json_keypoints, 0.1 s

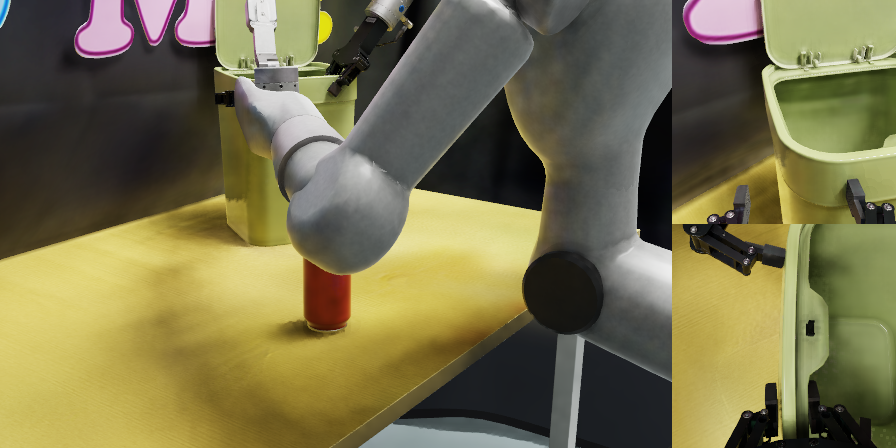R 517 -142 273, 28 58 -77, 91 -42 1, 20. L 579 -3 266, 78 -61 -13, -62 -79 1, 70. Camera -390 1042 484, 58 -76 -29, -80 -60 0
{"right": {"points": [483.2, -211.4, 365.2, 498.6, -134.0, 272.6, 534.6, -150.6, 273.2]}, "left": {"points": [485.6, 71.1, 281.5, 551.2, -37.9, 266.1, 606.8, 32.8, 265.3]}}

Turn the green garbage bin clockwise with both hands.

{"right": {"points": [473.1, -184.0, 366.8, 499.8, -109.8, 274.7, 529.7, -128.7, 274.9]}, "left": {"points": [508.8, 84.1, 282.8, 571.1, -26.6, 265.2, 629.0, 43.0, 264.7]}}
